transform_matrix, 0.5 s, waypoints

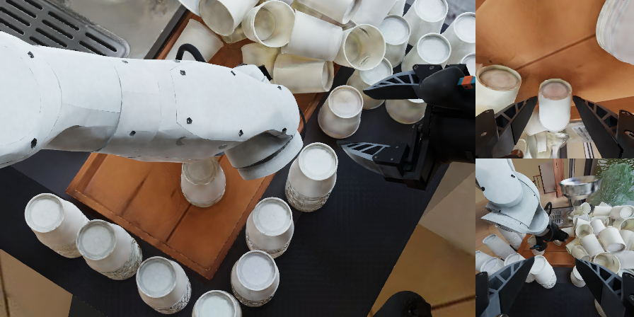R 429 -60 188, 12 81 -57, 96 -25 -15, 70. L 484 142 31, 38 32 -87, -70 71 -5, 61. Camera 143 28 959, 27 5 -96, 19 -98 0
right matrix: 0.260 0.958 0.121 0.429 0.529 -0.246 0.812 -0.060 0.808 -0.148 -0.571 0.188; gripper: 0.070
left matrix: -0.603 -0.703 0.378 0.484 -0.628 0.710 0.318 0.142 -0.492 -0.046 -0.869 0.031; gripper: 0.061

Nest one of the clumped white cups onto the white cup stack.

right matrix: 0.261 0.958 0.120 0.429 0.528 -0.246 0.813 -0.060 0.808 -0.149 -0.570 0.188; gripper: 0.071
left matrix: -0.603 -0.706 0.372 0.486 -0.636 0.707 0.311 0.143 -0.482 -0.049 -0.875 0.025; gripper: 0.062
